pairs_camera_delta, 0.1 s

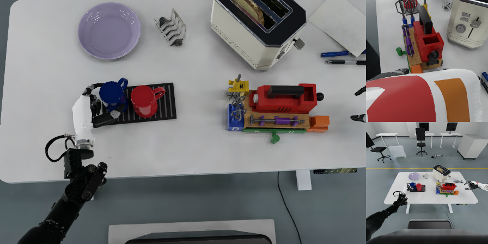R 442 -44 955, -77 -6 63, 28 -92 25, 57, tips -52 96 198, -57 169 213, -55 106 159, -75 108 152, -96 111 146. L -203 -75 1058, 73 -65 21, -68 -70 20, 78, tips 32 88 188, 35 195 196, 42 129 142, 58 138 132, 77 146 123. Camera 1075, 0 -26 -97

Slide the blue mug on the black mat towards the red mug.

R: position x=+0 y=+0 z=+0 rotation rx=+0.0 ry=+0.1 rz=-0.1 grip=+4 thumb thumb_x=+0 thumb_y=+1 thumb_z=+0 index index_x=+0 index_y=-1 index_z=+0 | L: position x=-7 y=+7 z=-4 grip=+6 thumb thumb_x=+0 thumb_y=+1 thumb_z=+0 index index_x=+0 index_y=-1 index_z=+0 ring ring_x=+0 ring_y=+0 ring_z=+0
